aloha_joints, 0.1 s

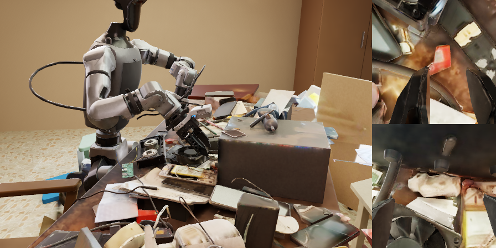R joints -28 -44 6 -17 81 65 -47, 332 -193 66, 69 -2 -72, 8 -99 10, 78. L joints -75 39 -71 -25 -9 45 -72, 179 -12 59, -26 -28 -93, -75 66 1, 34. Camera 480 -1065 443, -22 92 -33, 97 23 0
[-1.314, 0.681, -1.246, -0.437, -0.152, 0.789, -1.252, 0.42, -0.486, -0.764, 0.100, -0.304, 1.418, 1.130, -0.816, 0.98]

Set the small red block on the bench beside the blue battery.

[-1.309, 0.670, -1.255, -0.420, -0.143, 0.777, -1.247, 0.42, -0.486, -0.764, 0.100, -0.304, 1.418, 1.130, -0.816, 1.00]
